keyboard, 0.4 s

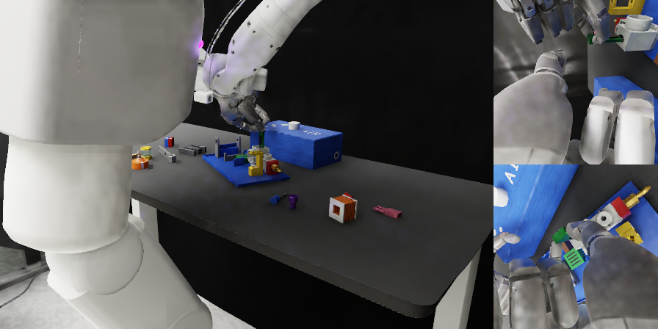R 36 232 1055, 74 60 30, 42 -7 -90, 17, tips -39 -87 193, -37 -111 193, -19 -80 97, 0 -82 92, 20 -87 81. L 16 209 1138, 26 24 -94, 59 73 35, 69, tips -52 62 200, -51 143 200, -17 78 100, 1 80 93, 21 82 84. Camera 347, 0 30 95, 100 0 0

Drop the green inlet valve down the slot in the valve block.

R> f4 x17 L> z2
